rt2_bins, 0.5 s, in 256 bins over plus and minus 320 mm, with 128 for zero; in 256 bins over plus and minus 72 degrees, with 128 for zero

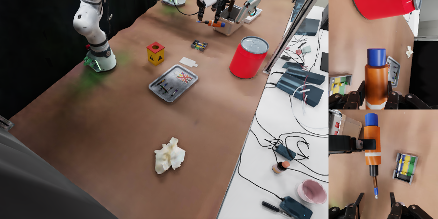R 447 4 243, -10 43 -90, 20 -88 -44, 46. L 533 71 183, 20 -86 -47, 11 -46 88, 37. Camera 841 -1129 868, -29 48 -83, 86 52 0

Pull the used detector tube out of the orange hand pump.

0 128 129 128 129 128 128 121 128 128 128 128 128 128 255
